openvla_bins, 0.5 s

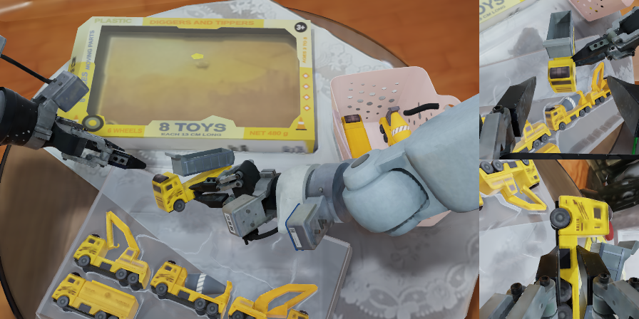R -64 49 869, -80 3 59, -32 -86 -40, 16. L -152 -3 802, 72 26 64, 58 29 -76, 66. Camera 931, 0 -50 -86

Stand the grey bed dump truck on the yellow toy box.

133 127 125 140 116 117 0 136 138 135 122 135 135 163
